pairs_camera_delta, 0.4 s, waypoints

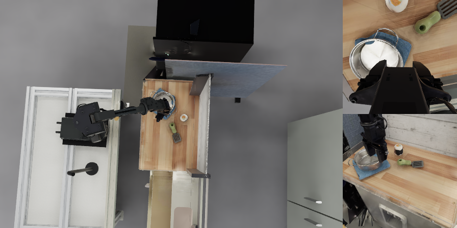R -43 -11 1416, -2 12 99, -28 95 -12, 45. Camera 1464, 0 -12 -99

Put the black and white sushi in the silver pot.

position x=+22 y=+4 z=-19 rotation rx=+0.3 ry=+1.1 rz=-1.8 grip=+7
